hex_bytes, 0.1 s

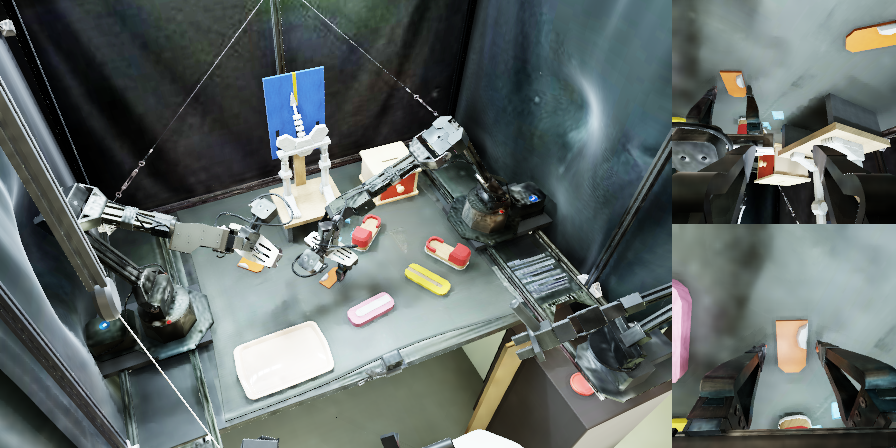R -20 1127 868, -7 99 -11, -79 1 62, 54. L -165 983 829, 39 77 51, -80 1 60, 44. Camera 1153, 0 73 68, 100 0 0

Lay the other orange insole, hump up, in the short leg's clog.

7F880181880080080020B80080080080080080049F
